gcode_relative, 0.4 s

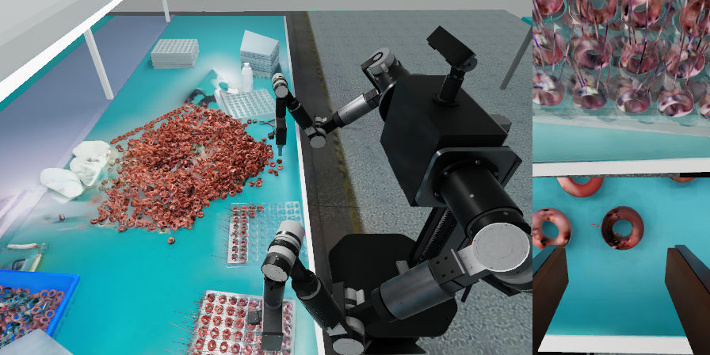R 429 -374 73, -1 0 -100, 0 -100 0, 39. L 495 458 129, 3 -1 -100, -4 -100 1, 74. Camera 509 806 965, -1 -75 -67, -100 2 0

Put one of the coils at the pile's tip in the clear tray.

T1 G91 G1 X0.3 Y-2.2 Z-32.2 A0.0 B0.0 C0.0 S37.7
T2 G91 G1 X0.0 Y0.0 Z0.0 A0.0 B0.0 C0.0 S73.2
